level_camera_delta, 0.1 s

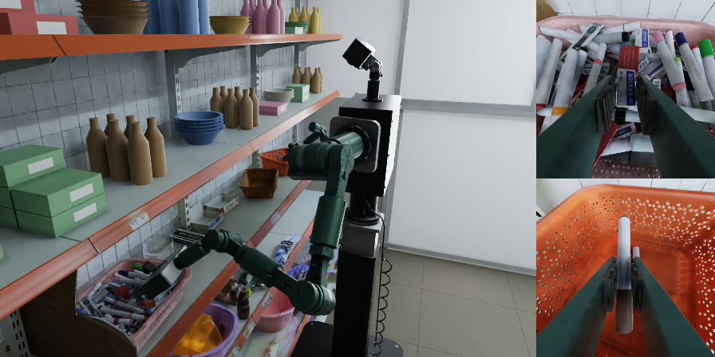R 106 698 2269, -65 65 39, 55 4 84, 15. L -359 680 943, -75 64 18, 23 0 97, 21. Camera 779, 0 34 94, 100 0 0

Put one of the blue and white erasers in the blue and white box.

R492507501498501498485 L500500500500500500479
